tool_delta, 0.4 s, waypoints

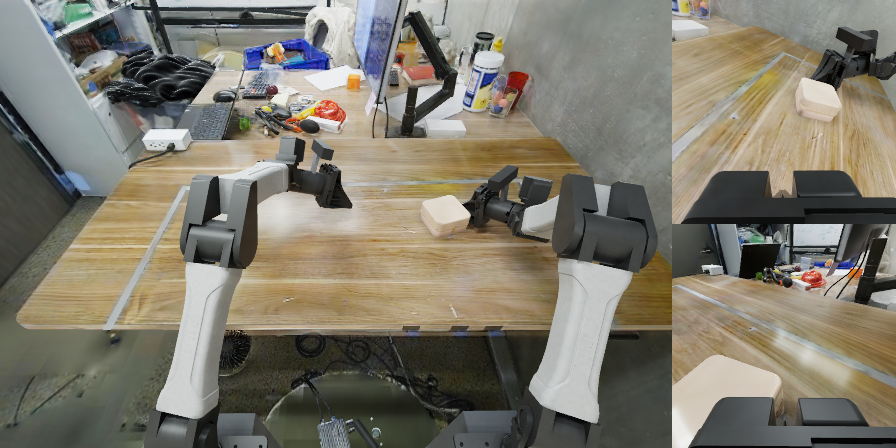R 327 611 633, -65 25 72, 75 4 66, 0. L 23 566 612, 91 38 19, 31 -29 -91, 0. Camera 620, -1 72 69, 100 2 0

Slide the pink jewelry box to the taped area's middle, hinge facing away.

R526437523495503498500 L482497496488498499500
